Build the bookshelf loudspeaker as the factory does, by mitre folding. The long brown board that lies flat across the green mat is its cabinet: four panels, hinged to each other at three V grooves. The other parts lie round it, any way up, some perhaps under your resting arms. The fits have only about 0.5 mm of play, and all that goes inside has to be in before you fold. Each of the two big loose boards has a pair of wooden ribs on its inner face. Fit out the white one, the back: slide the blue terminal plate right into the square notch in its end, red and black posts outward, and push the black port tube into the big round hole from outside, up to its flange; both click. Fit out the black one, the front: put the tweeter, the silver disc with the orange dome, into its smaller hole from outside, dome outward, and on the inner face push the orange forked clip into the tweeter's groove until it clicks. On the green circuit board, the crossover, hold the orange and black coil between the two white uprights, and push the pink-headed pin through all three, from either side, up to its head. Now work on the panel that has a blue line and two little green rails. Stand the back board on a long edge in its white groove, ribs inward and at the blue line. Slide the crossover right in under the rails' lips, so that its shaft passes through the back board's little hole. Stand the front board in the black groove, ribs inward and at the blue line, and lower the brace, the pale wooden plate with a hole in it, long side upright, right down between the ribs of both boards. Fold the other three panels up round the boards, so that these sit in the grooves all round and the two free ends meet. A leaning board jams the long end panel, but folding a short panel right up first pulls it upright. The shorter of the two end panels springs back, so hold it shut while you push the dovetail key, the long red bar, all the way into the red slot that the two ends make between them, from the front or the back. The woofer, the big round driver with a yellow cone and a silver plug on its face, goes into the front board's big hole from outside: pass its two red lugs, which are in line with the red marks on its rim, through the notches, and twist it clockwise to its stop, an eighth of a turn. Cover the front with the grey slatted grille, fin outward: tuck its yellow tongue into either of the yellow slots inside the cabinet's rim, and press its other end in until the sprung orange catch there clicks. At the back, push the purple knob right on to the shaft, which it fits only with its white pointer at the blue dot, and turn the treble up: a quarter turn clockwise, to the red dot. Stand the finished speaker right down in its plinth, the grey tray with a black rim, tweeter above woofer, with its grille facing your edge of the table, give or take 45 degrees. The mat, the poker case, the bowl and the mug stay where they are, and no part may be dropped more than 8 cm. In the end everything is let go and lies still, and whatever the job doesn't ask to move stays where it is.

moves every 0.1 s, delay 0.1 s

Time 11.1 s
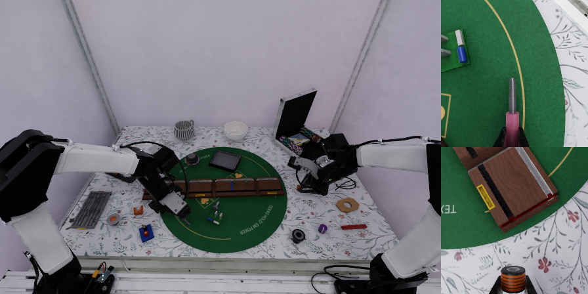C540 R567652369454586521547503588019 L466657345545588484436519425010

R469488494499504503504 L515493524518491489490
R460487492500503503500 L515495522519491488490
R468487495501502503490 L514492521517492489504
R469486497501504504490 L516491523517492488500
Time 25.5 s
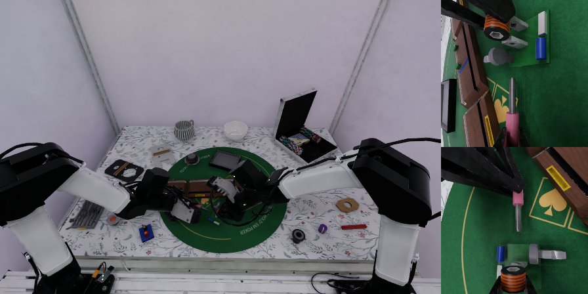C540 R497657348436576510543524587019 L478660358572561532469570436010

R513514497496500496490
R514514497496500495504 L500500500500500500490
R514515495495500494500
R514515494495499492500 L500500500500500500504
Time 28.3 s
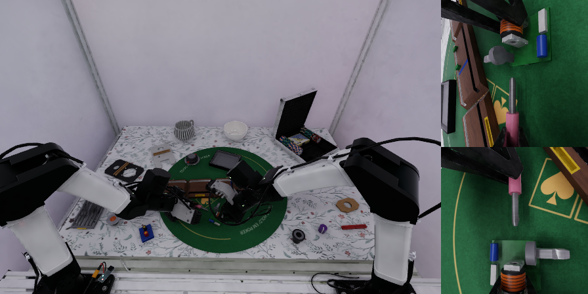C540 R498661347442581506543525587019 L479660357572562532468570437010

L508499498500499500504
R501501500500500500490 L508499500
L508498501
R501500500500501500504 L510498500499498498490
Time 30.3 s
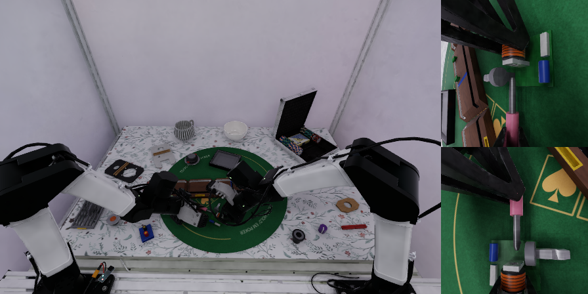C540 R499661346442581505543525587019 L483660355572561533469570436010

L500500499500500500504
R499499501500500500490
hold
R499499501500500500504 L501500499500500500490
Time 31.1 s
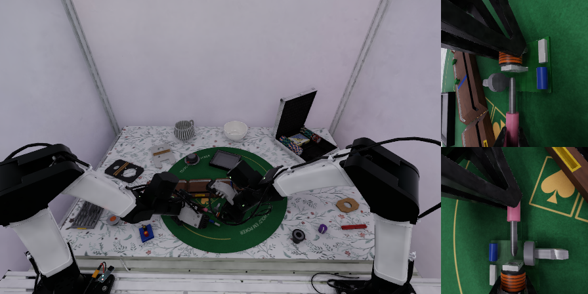C540 R499661347442581505543525587019 L484660354572562532468570436010

R500501500500500500504 L501499500500499499490
hold
L500499501500499499504
R500501500500500500490
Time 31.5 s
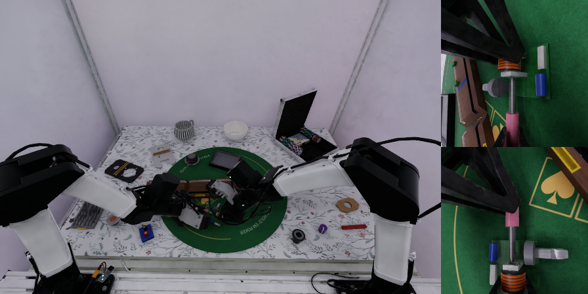C540 R499661347442581505543525587019 L485660354572561532469570436010

hold
R500501500500500500504 L499500500500500500490
hold
L499501500500500500504
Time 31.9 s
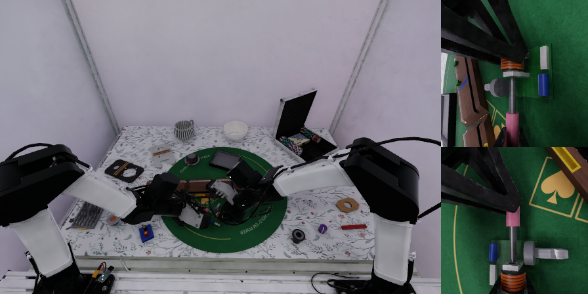C540 R499661347442581505543525587019 L485659354572561533469571436010

R500500500500500500490
hold
R500500500500500500504 L499501499500500501490
L499502499
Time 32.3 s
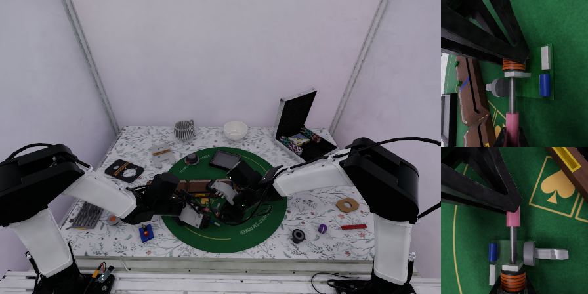C540 R499661347442581505543525587019 L485659354572561533470571436010

L499502499500501501504
R500500500500500500490 L500502498500500501500
L501502497500499502500
R500500500500500500504 L503502496500499502490
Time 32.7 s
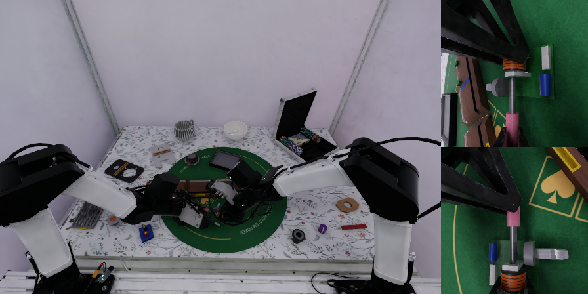C540 R499661347442581505543525587019 L485659354572561533470571437010

L503502496
L503502497499499501504
R500500500500500500490 L503501498
L505501498
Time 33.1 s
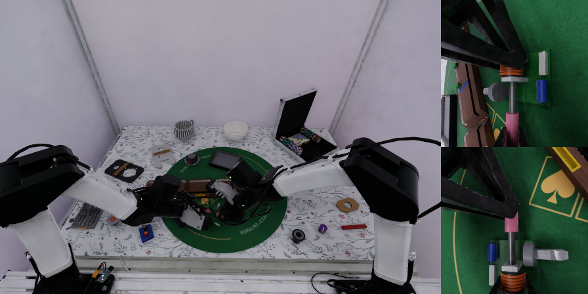C540 R499661347442581505543525587019 L486659353572561534469571437010

R500500500500500500504 L508501497499500501490
L508501497
L510500496499500500504
R499499500501500501490 L511500495
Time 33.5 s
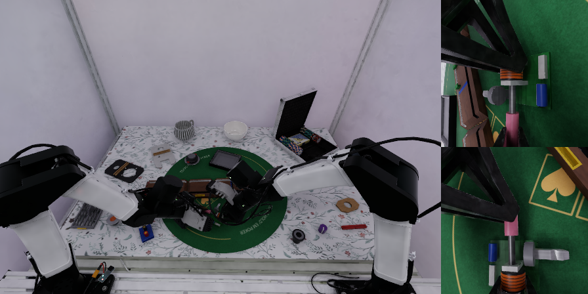C540 R499661346443582505543525587019 L487659352571561535469571437010

L510500495
R499498501501500501504 L511500495499501500490
L511500495
L511500495499501500504
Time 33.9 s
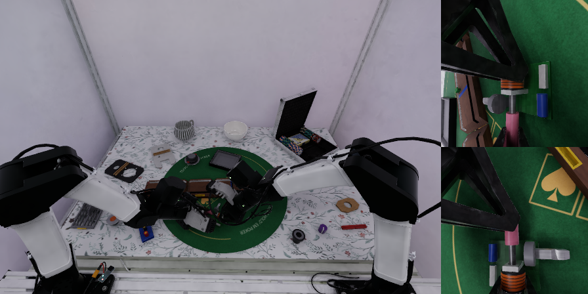C540 R499661346443582505543525587019 L489660351571561535470571437010

R499499500501500501490 L510500496
L508500496
R499499501501500501504 L506500497498501500490
L505500498
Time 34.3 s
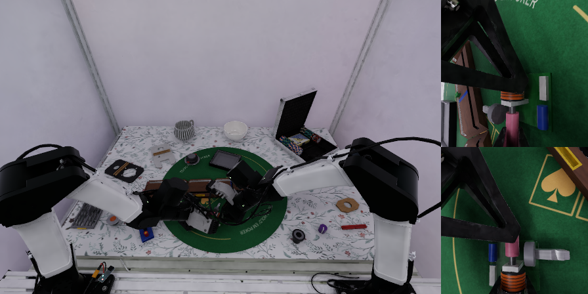C540 R499661347442582505543525587019 L491659351571561535470571437010

R500499500500500500490 L504501498498501500504
L504501498
R501500499500500500504 L504501498
L504501498499501500490
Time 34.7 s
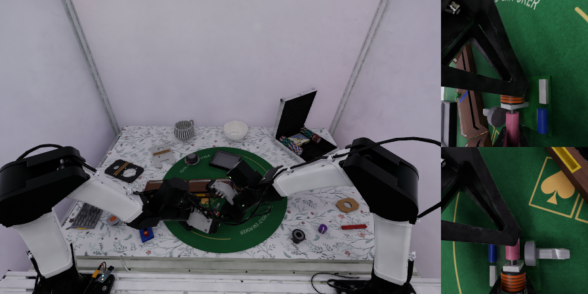C540 R499661347442581505543525587019 L491659351571561535470571437010

L503501498
R501500499500500500490 L501501498499501501504
hold
R501499499500500500504
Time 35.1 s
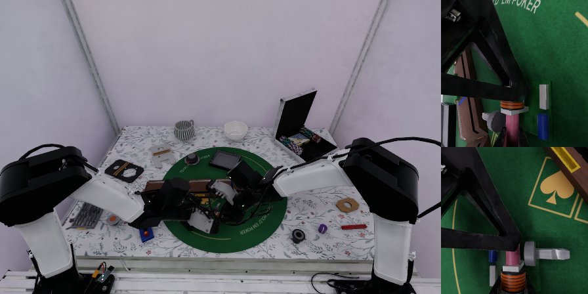C540 R499661347442581506543525587019 L492660350571561534469571436010

L500500499500501500490
hold
R500499499500500500490 L502498497500502499504
L505496495500503498500
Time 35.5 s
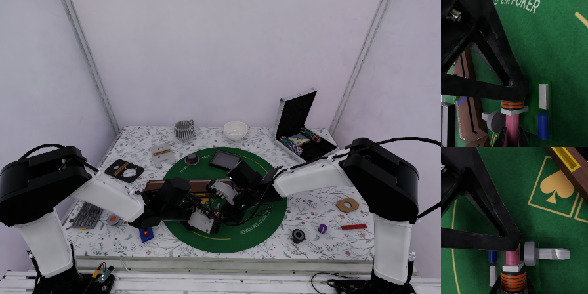C540 R499661347442581506543525587019 L492660350571562534469571436010

R500499500500500500504 L507494493500503497500
L510492492500504496490
L510492492500504496490
R500499500500500500490 L509493492500504496504
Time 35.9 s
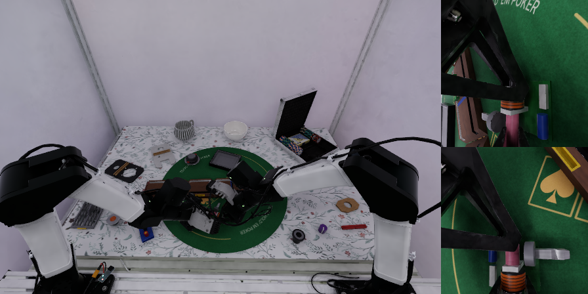C540 R499661347442581506543525587019 L492660350571562534469570436010

L509492493500504496500
R500499500500500500504 L509493493500504496500
L507494494500503497490
R500499500500500500490 L505495496500502498490
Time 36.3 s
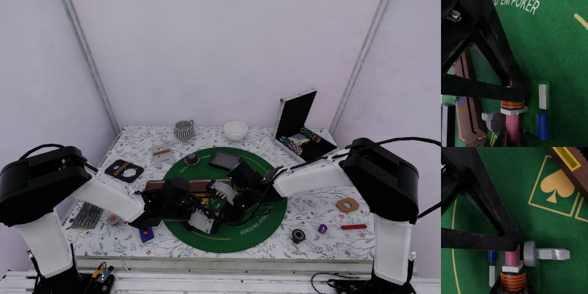C540 R499661347442581505543525587019 L492660350571562534469570436010

L504496497500502498504
R500499501500500500504 L501498499500501499500
L499499501500500500500
R499499501500500500490 L498499501500499500490
